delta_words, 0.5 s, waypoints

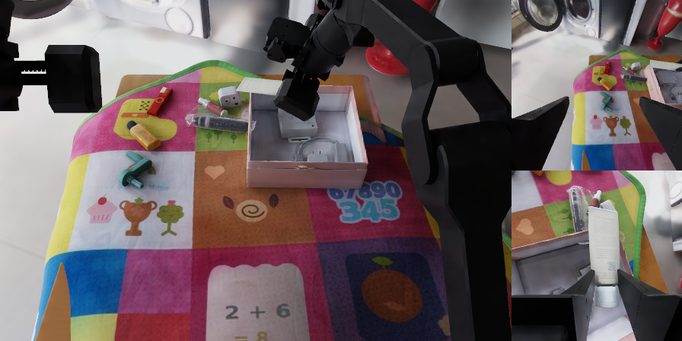R 64 460 562, -35 88 32, 33 -21 92, 22. L -242 293 362, 0 66 75, 100 0 0, 86. Camera 572, 0 78 63, 100 0 0

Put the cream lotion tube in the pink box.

R right 56 up 9 near 2 ccw 5 tipleft 2 close 21 L right 0 tipaway 0
